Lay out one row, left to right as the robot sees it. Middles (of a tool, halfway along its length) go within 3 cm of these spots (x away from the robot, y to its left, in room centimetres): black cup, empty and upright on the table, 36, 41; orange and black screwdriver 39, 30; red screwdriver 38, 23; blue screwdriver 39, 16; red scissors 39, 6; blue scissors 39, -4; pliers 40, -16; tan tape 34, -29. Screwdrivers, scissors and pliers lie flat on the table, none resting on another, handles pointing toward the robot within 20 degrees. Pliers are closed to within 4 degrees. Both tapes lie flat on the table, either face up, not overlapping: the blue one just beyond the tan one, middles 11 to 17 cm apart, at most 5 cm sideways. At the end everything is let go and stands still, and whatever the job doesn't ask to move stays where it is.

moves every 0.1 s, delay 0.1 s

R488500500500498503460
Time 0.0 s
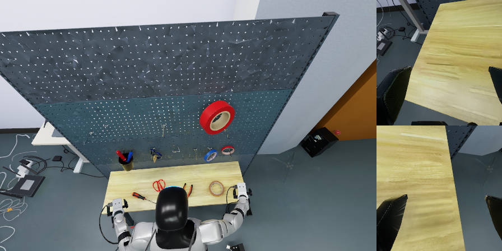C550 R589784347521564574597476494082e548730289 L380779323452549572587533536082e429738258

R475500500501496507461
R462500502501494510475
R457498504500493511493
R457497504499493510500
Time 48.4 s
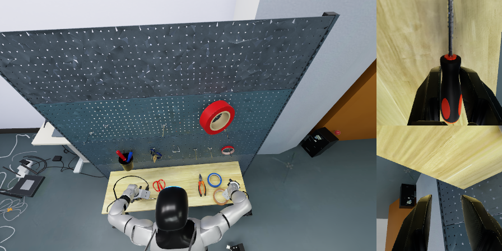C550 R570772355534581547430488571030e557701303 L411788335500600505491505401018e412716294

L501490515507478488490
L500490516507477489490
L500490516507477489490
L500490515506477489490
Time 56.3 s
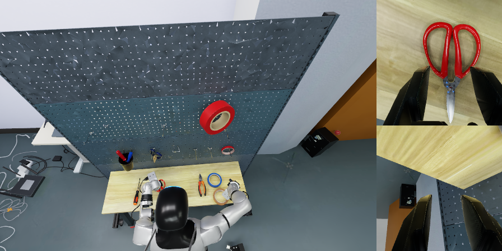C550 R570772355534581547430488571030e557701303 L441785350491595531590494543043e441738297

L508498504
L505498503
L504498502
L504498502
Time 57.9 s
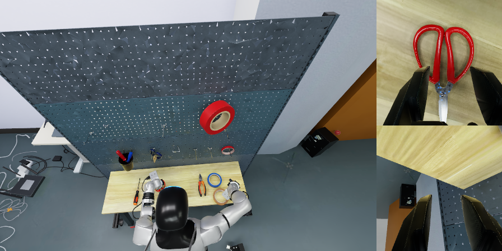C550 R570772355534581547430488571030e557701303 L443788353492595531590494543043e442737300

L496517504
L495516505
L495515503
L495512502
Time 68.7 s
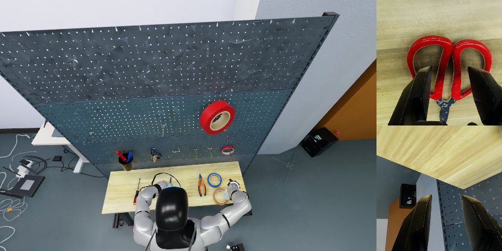C550 R570772355534581547431488571030e557701303 L463797343494600508400494499038e442722314

L501491499
L501481498
L505471496
L508467496
L504466499503493497507
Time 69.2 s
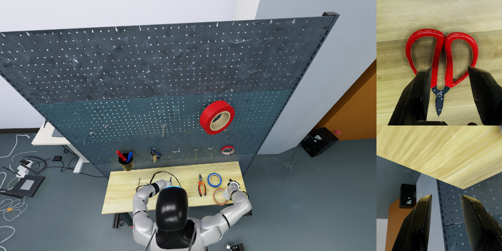C550 R570772355534581547431488571030e557701303 L462790343492599508400492499038e437718315

L501466501507487496507
L499469503509482495500
L500471504509481495500
L499473506510479495500
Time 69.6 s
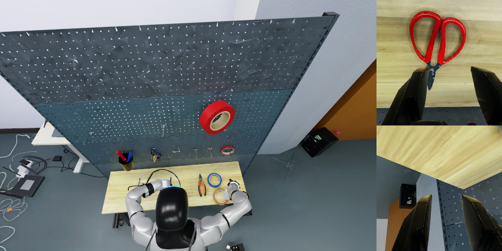C550 R570772355534581547431488571030e557701303 L460779344492599515402495483044e428714313

L497473506510479494500
L496473506510479494500
L496471508511479493500
L495472507511479493500
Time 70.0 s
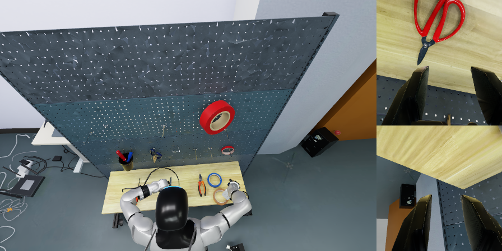C550 R570772355534581547431488571030e557701303 L457769347492597525409503459044e423713309

L492472508511479492500
L493472508511480492500
L491472510512480492500e490490494
L492473509512480491500e491489495
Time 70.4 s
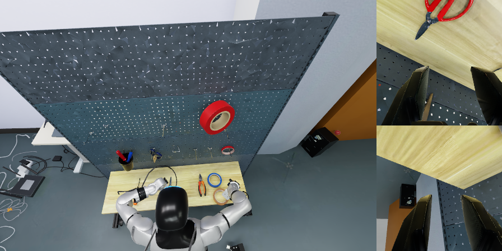C550 R570772355534581547431488571030e557701303 L454761348492594532421513440044e419712307

L491474508512480490500
L491477506510481489500
L490475508511481489500
L489475508511481489500
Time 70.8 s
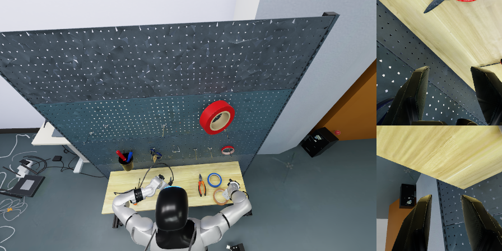C550 R570772355534581547431488571030e557701303 L449751351492590543441531425044e416709305

L489476508512481488500
L488476508512482488500
L487475509513482487500e493493493
L486475509513482487500e493493492
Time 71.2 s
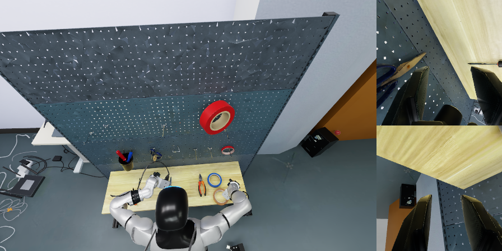C550 R570772355534581547431488571030e557701303 L445745353492586551461544419044e414708302

L486478507511482486500
L487479508511483485500
L485479508511483485500
L484479508512484485500
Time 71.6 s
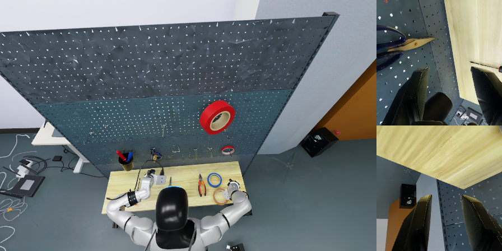C550 R570772355534581547431488571030e557701303 L439738355494580560489559420044e412707299

L483478509512484484500
L482479509512485484500
L481478509512485484500
L480479508512485484500
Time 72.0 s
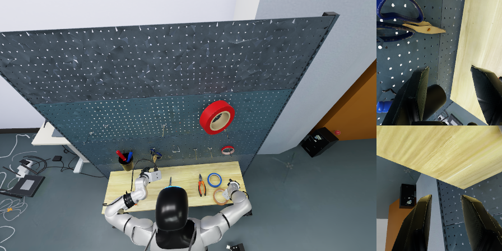C550 R570772355534581547431488571030e557701303 L434734356496575566512566426044e411709296

L479479509512485483500
L478481508512485482500
L477481508512485482500
L476480508512486483500
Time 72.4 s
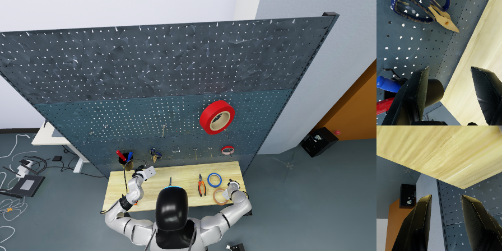C550 R570772355534581547431488571030e557701303 L427729358499567575542568440044e410714292

L475482507511486483500
L475485506510487483500
L474486506510488482500
L473487505509488482500
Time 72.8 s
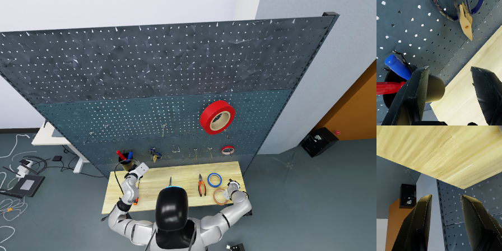C550 R570772355534581547431488571030e557701303 L421726360502558581565561455044e412720289

L473488505509488482500
L473490504508489482500
L473492503508490481500
L473493503508490481500
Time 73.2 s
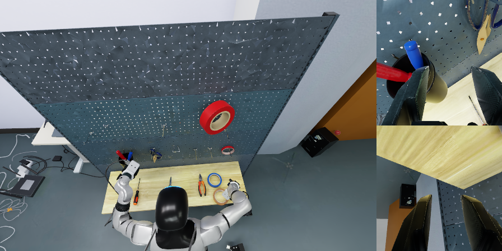C550 R570772355534581547431488571030e557701303 L413723362504549587583547470044e415725289

L473494503508491481500
L473493503508491481500
L474494503507493481500
L474494503507493481500
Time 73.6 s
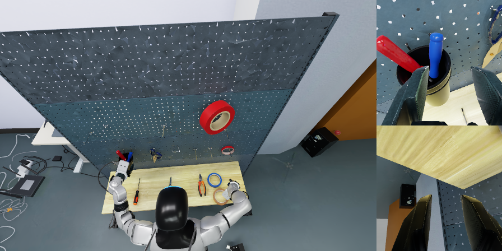C550 R570772355534581547431488571030e557701303 L405722363505540592595526484044e418728291

L475495503507494480500
L477496502506495480500
L479496502506496482500
L484498501504497487500
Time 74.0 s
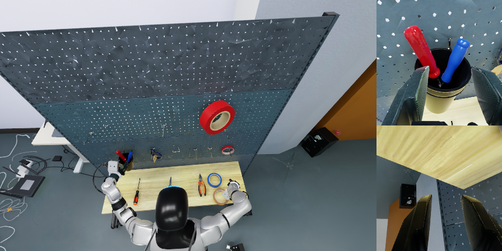C550 R570772355534581547431488571030e557701303 L397722365507530595600501493044e419727294

L487498501503498491500
L490498501503499492500
L491497501503499493500
L491496500503499494500
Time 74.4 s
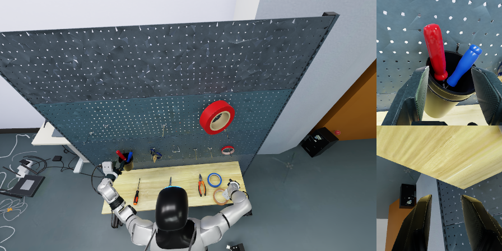C550 R570772355534581547431488571030e557701303 L393722366508525596599486496044e419726295

L493497500502499496500
L493496500502499496500
L493496500502499496500
L493496500501499497500
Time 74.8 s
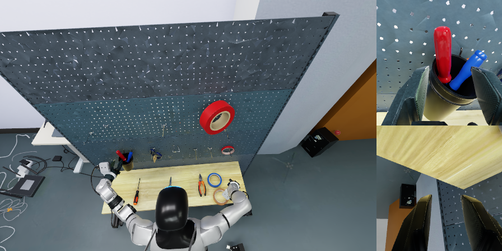C550 R570772355534581547431488571030e557701303 L391722366508522597597477497044e419725296

L496496500
L499496499
L500496499
L500496499500501503500
